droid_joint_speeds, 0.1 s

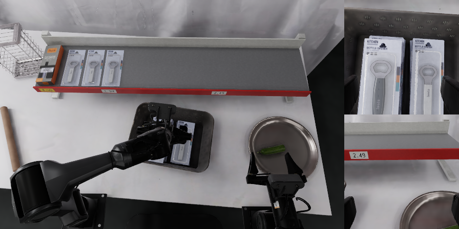R joints 1 2 0 1 15 0, 184 -282 179, 98 7 -20, 7 -100 1, 98. L joints -61 90 -66 28 55 -69, 257 41 162, 48 -4 -88, -6 -100 1, 85. Camera 1 -5 881, 40 4 -92, 7 -100 -1

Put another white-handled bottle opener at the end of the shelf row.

[0.00, 0.00, 0.00, 0.00, 0.00, 0.00, 0.00, -0.32, 0.19, -0.03, 0.11, -0.02, -0.34, 0.12]
